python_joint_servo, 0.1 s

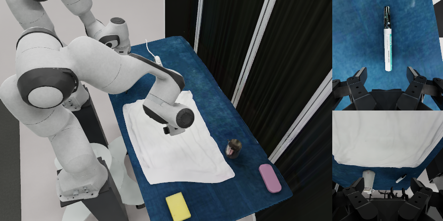R joints 12 -8 -12 -153 59 127 -1, 387 -118 167, 0 71 -71, -100 0 -1, 85. L joints 24 -8 -17 -171 -8 163 77, 314 299 65, 0 0 -100, -95 30 0, 72. Camera 160 -769 1055, 21 57 -79, 94 -35 0
right.servo_j([0.206, -0.137, -0.210, -2.676, 1.034, 2.215, -0.012])
right.gripper.move(0.085)
left.servo_j([0.413, -0.147, -0.297, -2.982, -0.136, 2.842, 1.337])
left.gripper.move(0.072)

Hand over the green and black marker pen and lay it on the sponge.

left.servo_j([0.435, -0.076, -0.304, -2.982, -0.086, 2.911, 1.303])
left.gripper.move(0.038)
